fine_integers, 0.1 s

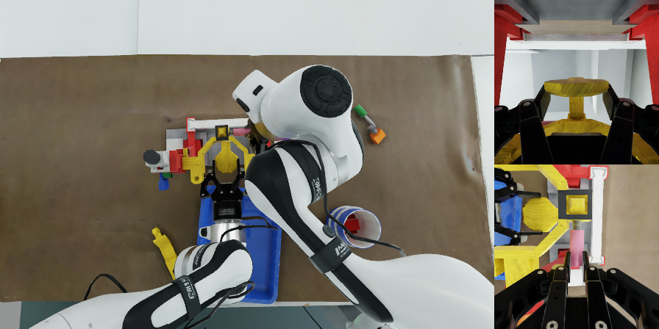R 618 -4 214, 8 28 -96, 99 4 10, 17. L 552 61 124, 97 5 -23, -5 100 0, 64. Camera 459 2 858, 12 0 -99, -1 -100 0
61803,-374,21394,-20493,-21705,-3925,1742,55235,6106,12395,-420,18031,333,6369

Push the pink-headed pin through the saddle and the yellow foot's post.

61694,1126,21193,-20386,-21573,-3989,0,55234,6096,12395,-426,18034,324,2367
